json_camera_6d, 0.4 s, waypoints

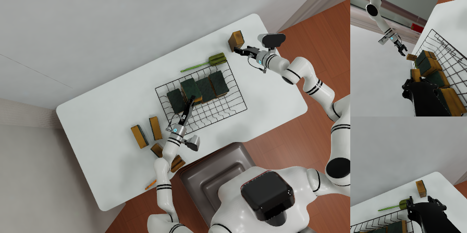R 305 -306 1102, -32 -46 83, 95 -15 29, 61. L 80 -74 1087, 40 -86 31, 12 39 91, 24. Camera 1225, 0 -8 -100
{"right": {"position": [0.305, -0.306, 1.102], "rotation": [0.012, -0.874, -0.486, 0.947, -0.145, 0.286], "gripper": 0.061}, "left": {"position": [0.080, -0.074, 1.087], "rotation": [0.908, 0.327, -0.263, 0.124, 0.390, 0.912], "gripper": 0.024}}

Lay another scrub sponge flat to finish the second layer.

{"right": {"position": [0.314, -0.342, 1.113], "rotation": [-0.245, -0.829, -0.502, 0.955, -0.295, 0.020], "gripper": 0.062}, "left": {"position": [0.080, -0.074, 1.087], "rotation": [0.907, 0.328, -0.264, 0.125, 0.390, 0.912], "gripper": 0.017}}
